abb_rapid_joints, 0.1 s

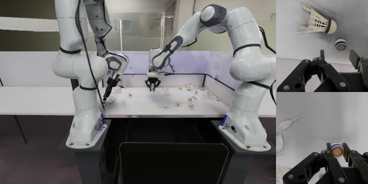R joints 19 37 23 -108 -23 142 52, 483 22 41, 3 1 -100, -4 100 1, 26. L joints -8 0 -7 -162 42 140 -155, 298 387 49, -9 47 -88, -98 -19 -1, 54. Camera -612 118 483, 92 2 -39, 2 -100 0
T_ROB_R: MoveAbsJ [18.7,36.9,23.0,-108.1,-22.7,142.4,52.4], vmax, fine, tool0;
T_ROB_R: g_MoveTo 26.3;
T_ROB_L: MoveAbsJ [-8.4,-0.1,-6.9,-161.6,41.7,140.2,-155.1], vmax, fine, tool0;
T_ROB_L: g_MoveTo 53.6;

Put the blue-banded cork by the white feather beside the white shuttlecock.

T_ROB_R: MoveAbsJ [12.9,26.5,27.1,-118.3,-18.0,140.3,48.6], vmax, fine, tool0;
T_ROB_R: g_MoveTo 0.4;
T_ROB_L: MoveAbsJ [-10.3,-4.0,-8.7,-160.9,35.3,137.5,-147.7], vmax, fine, tool0;
T_ROB_L: g_MoveTo 54.1;
